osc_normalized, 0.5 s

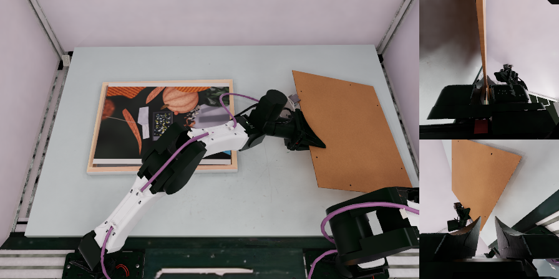R 139 -428 135, 73 1 -68, -67 -16 -73, 34. L 305 -271 99, -1 -95 -30, 7 -30 95, 3. Camera -163 20 942, 50 2 -87, 0 -100 -2

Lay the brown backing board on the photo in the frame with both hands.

[0.010, 0.029, -0.020, 0.303, -0.244, -0.409, -0.05, 0.031, -0.009, 0.010, 0.019, -0.002, 0.047, 1.00]
